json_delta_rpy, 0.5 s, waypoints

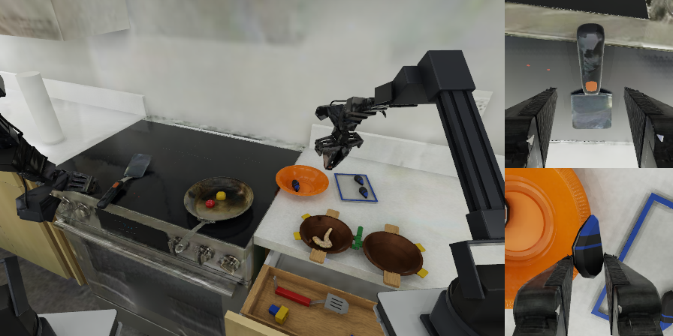R 592 -291 87, 27 10 -96, 29 -96 -2, 23. L 519 421 87, 56 -16 -81, 28 96 1, 53. Camera -186 16 596, 84 -6 -54, -8 -100 0

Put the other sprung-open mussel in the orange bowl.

{"right": {"position": {"x": -5.0, "y": 62.6, "z": -10.7}, "rotation": {"roll": -1.3, "pitch": 1.4, "yaw": -8.4}, "grip": 0.19}, "left": {"position": {"x": -0.2, "y": -0.2, "z": 0.1}, "rotation": {"roll": 0.0, "pitch": 0.1, "yaw": -0.1}, "grip": 0.83}}
